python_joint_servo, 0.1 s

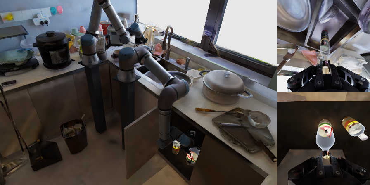R joints -14 16 66 -173 -45 -88, 175 -840 -420, 68 -19 -71, 26 97 0, 27. L joints 38 -72 134 -173 -50 -59, 537 17 175, 68 18 -71, -26 97 -1, 23. Camera -960 -1035 897, 65 47 -60, 60 -80 2
right.servo_j([-0.238, 0.278, 1.154, -3.023, -0.792, -1.530])
right.gripper.move(0.027)
left.servo_j([0.659, -1.249, 2.335, -3.015, -0.869, -1.036])
left.gripper.move(0.023)

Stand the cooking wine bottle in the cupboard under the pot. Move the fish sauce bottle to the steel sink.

right.servo_j([-0.237, 0.290, 1.137, -3.018, -0.788, -1.528])
right.gripper.move(0.012)
left.gripper.move(0.013)
